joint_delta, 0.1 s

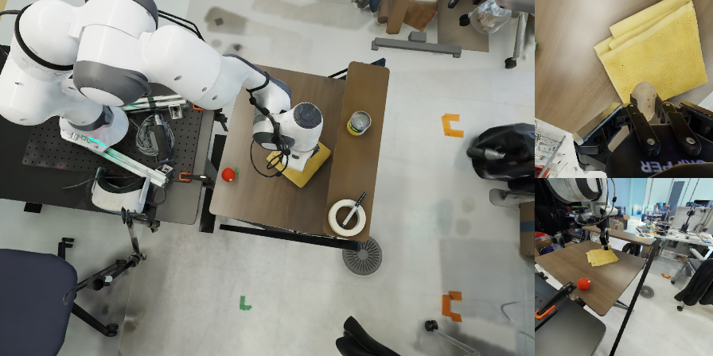R joints -1 45 1 -102 -8 149 64, 659 -5 92, 3 -4 -100, 84 54 1, 29. Camera 601 -310 1119, -4 22 -98, 99 16 0

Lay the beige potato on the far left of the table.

R512510522512477514448471
